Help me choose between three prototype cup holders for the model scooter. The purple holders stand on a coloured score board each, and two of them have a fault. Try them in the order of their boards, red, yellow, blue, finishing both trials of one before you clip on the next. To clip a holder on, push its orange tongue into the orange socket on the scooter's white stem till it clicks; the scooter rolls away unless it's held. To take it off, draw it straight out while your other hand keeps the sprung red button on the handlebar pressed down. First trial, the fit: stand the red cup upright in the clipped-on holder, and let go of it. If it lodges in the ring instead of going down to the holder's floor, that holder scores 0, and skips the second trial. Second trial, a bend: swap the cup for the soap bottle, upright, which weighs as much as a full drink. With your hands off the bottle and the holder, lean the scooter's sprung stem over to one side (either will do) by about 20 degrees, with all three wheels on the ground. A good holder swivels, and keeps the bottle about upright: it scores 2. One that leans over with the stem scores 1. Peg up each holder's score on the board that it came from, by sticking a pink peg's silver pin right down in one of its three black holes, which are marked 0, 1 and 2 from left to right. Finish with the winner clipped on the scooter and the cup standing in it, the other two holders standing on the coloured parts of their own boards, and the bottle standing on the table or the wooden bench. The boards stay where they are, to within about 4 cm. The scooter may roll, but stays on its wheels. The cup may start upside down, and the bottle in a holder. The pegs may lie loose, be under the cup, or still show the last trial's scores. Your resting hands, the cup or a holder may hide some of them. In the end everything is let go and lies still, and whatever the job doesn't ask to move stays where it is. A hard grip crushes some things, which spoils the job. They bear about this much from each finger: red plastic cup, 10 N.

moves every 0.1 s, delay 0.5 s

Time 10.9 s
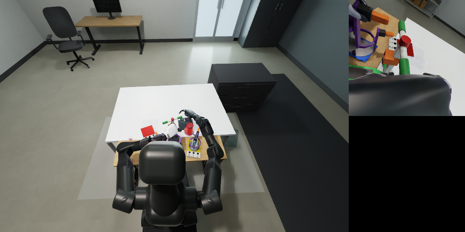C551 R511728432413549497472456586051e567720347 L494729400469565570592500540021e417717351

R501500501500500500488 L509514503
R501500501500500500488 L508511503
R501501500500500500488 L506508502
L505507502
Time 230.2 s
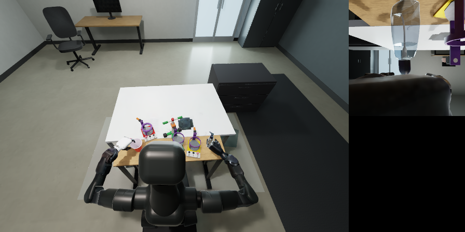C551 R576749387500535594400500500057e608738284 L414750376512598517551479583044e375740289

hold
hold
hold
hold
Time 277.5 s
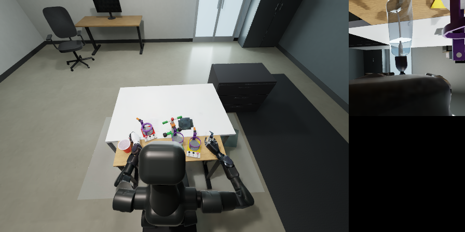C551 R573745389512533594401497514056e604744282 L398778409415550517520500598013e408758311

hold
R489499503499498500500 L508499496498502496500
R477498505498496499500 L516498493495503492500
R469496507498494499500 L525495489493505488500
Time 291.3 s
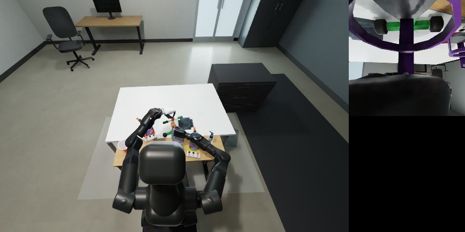C551 R499744414470555578406498465020e579726338 L496722425516599494573492568000e432703358

L499507500
R500500500498499499490 L500507499
R500500500497498499490 L500507499
R501499501497498499490 L500506499
L500504499
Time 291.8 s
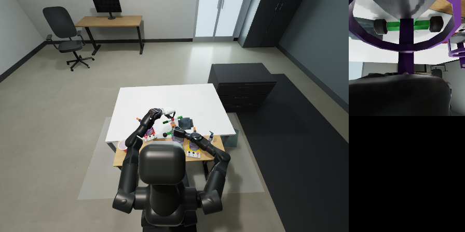C551 R499744414469555577407499463020e579726338 L496723425516598494573492568000e432704357

L500504499e497498500
L500504498e497498500
L499503499
hold
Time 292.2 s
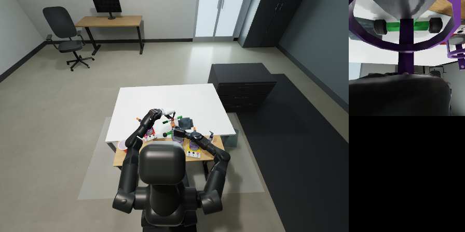C551 R499744414468558575407499462020e578725339 L496724425517598495573491568000e432704357

hold
hold
R502501495 L499501499
R505501491 L499502500
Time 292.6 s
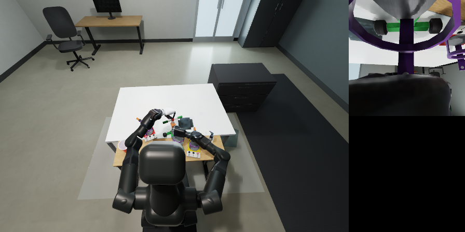C551 R499744414468558575408499462020e578724339 L496724425516599496573491567000e432704357

R507500487 L499502500
R509499484
R506499489
R506500490
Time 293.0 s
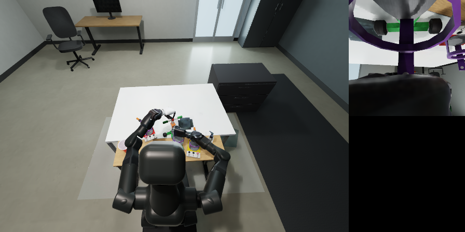C551 R499744413468558575408499461020e580724338 L496724425516599495573491567000e432704357

R506499491e511495495
R506499489e511495495
R506498492
R507497495
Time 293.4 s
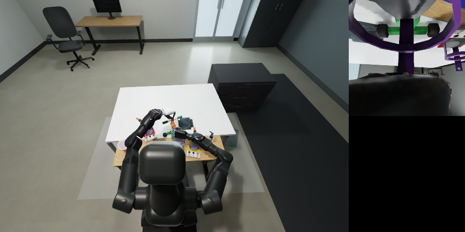C551 R501744409468558575408499461020e583724336 L496724425516599495573491567000e432704357

R507497496
R506497496
R507498496
R505497498
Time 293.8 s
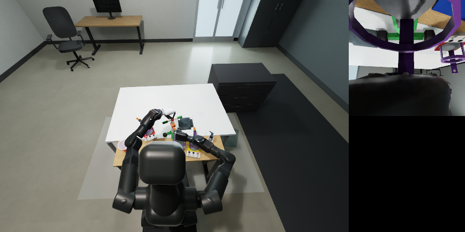C551 R502745404467559573409499460020e586723334 L496724425516599495573491567000e432704357

R504497501
R503497503
R502497503
R502497503
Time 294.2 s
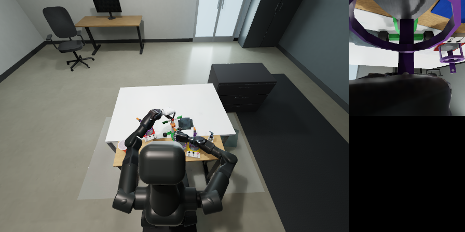C551 R503745401467559574409499460020e588723333 L496724425516599495573491567000e432704357

R502497503
R502498502
R501498501
hold
hold
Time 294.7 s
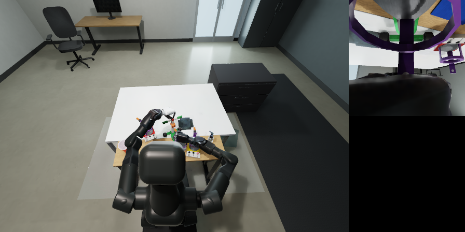C551 R504745401467559574408499460020e589723332 L496724425516599495573491567000e432704357

hold
hold
R486499496 L501487501
R473498492500501499490 L502473502500500501500
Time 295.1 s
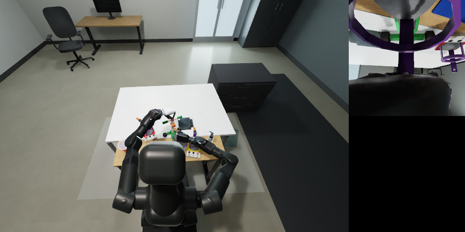C551 R504744402468558574408499461020e589723332 L496724425516599495573491567000e432703357

R460499490 L495472500501498498540
R454501489500499499490 L489474498503497494540
R453500492 L482480495503497491534
R467499492 L486485498502497494515
R467500495 L483489497502496492508
R464503500500500499490e472498515 L479489494503495488500
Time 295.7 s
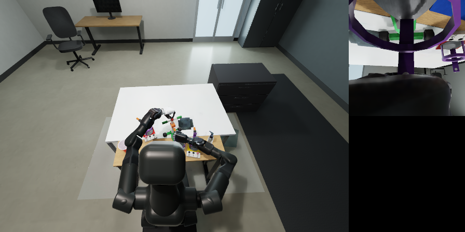C551 R497744401471559576406499465020e585725335 L495721424516598493572493569022e430703357

R456504501e464498517 L474490492504495486500
R467500498 L478492497503496491500
R469503499 L481493496503495489500
R467511501500500499490 L483490494504493484500
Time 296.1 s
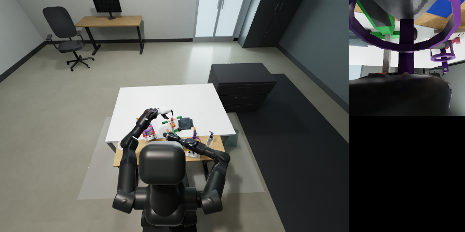C551 R485745400472559576406500465020e575727339 L489719423526596494568487572043e421707355

R471512500 L487491495504495487500
R480516496 L483496496503493486500
R491522498 L486494495503491482500
R497523499 L487493494504491480500
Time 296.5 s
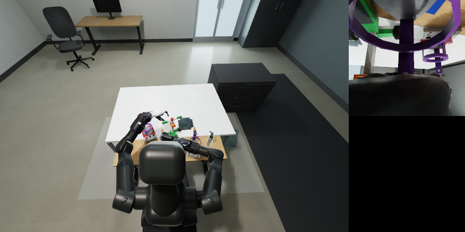C551 R475746401472559576406500465020e567727342 L481720421537593496561479576043e414714351

R498522497 L488498495503491480500
R497512496 L491498495503490480500
R496505496 L495498495503491480500
R497503497500499500540 L497498494504491480500
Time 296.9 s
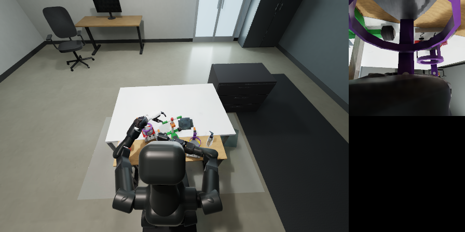C551 R468751402473558577406501466020e561730343 L475720419558582503545465582043e409726344

R497502497500499500540 L496497495504491480500
R497502497500499500528 L496497495503491480500
R497502498500499499508 L495497496503490479500
R498502498 L495497496503490479500e530530479
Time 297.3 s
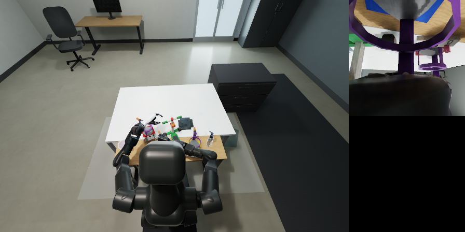C551 R468756402473559576406501466023e560733342 L471722417575565513524454586043e409739335

R499501499 L495497496503491480500
L495496496504491479500
L494495496504490480500
R501495494 L496494497503493487500
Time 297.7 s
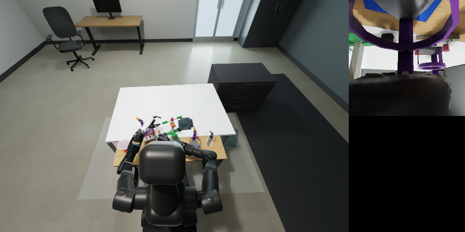C551 R468755402473559576406501466052e560733342 L469724416585547523504450587043e414749327

R501490490 L498491499502497494500
R503487491 L497488501503499498500
R505491497 L496485502504499499500
R505493498 L496486502503499499500
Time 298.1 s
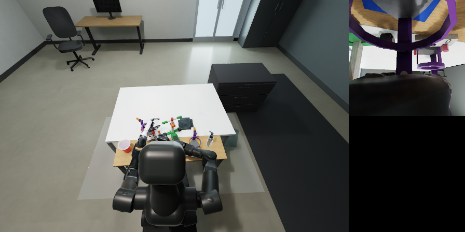C551 R467755401473559576406501466052e560732342 L468728414591522535479452585043e424759319

R504492498 L496487502503499499500e506499503
R504491498 L496490501e506500502
R504491498 L498495500
R504491498 L503498499
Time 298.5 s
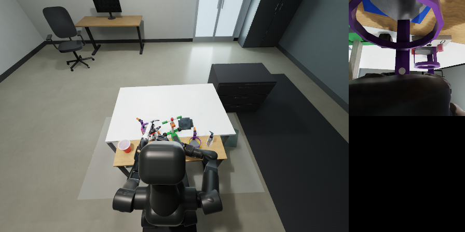C551 R467753397472559576407501464052e562732342 L469728413591520535477453585043e427761317

R504491498 L502499500
R504494500
R503496502
R503498503
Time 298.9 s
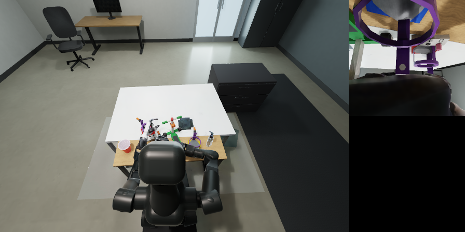C551 R467751395472559575407501464052e563731342 L466725414591518538475452584043e428761318

R503498503
R503498503
R503498503
R502499502
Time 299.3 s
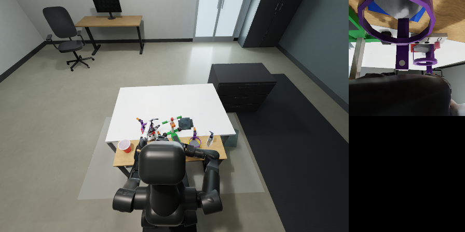C551 R468749394472559576407501464052e564731342 L467725414591518537475451584043e428761318

hold
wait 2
R514498502500502500500
R528497502500504500500
R539497504500506500500
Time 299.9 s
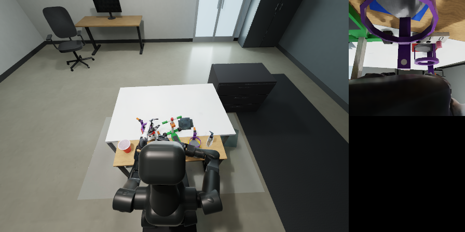C551 R468749395473559576406501465052e566730342 L467725414591518537475451584043e428761318

R543499505500506500500
R543500504500506500500
R529501503500504500500
R528501503499504500500
R533499502499505501500
R541497503500506501500
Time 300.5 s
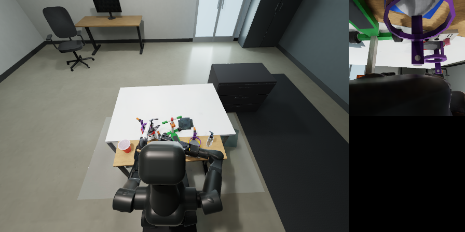C551 R481746396477558578404501471052e573728339 L467725414591518537475451584043e428761318

R529500503500505500500
R529501502500505500500
R533499502500505500500
R541499503500506500500
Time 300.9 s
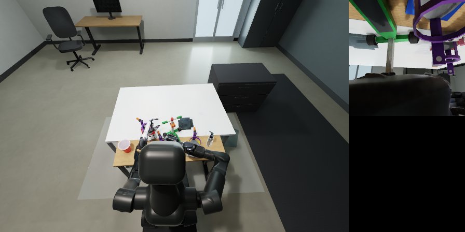C551 R490745396480558579403501475052e581727336 L467725414591518537475451584043e428761318

R529500503500504500500
R528502502500504500500
R532502502500504501500
R540503504500505500500
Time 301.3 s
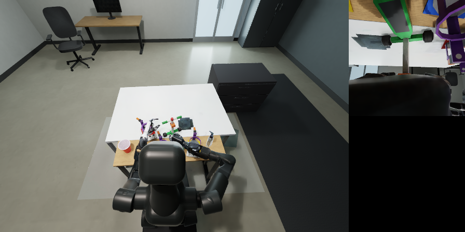C551 R502744397485558580402501481052e588726331 L467725414591518537475451584043e428761318

R528505503499504500500
R527507504499504500500
R531508505500504500500
R536510507500504500500
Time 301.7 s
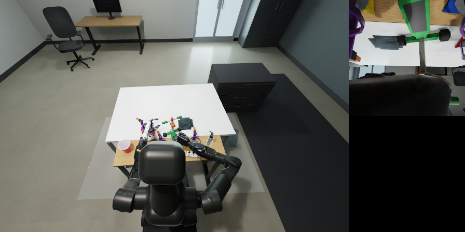C551 R513743398490558581401500488052e595724326 L467725414591518537475451584043e428761318

R527509505500503500500
R523509504500503500500
R519507503500502500500
R519507504499503500500
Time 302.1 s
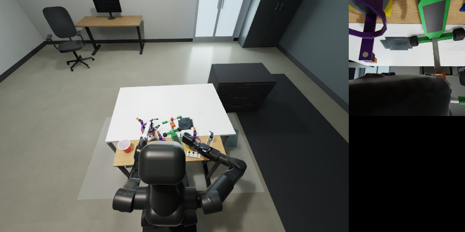C551 R524744399494558581400500492052e600722321 L467725414591518537475451584043e428761318

R516506503
R512505502
R511505501
R509504501500501500500
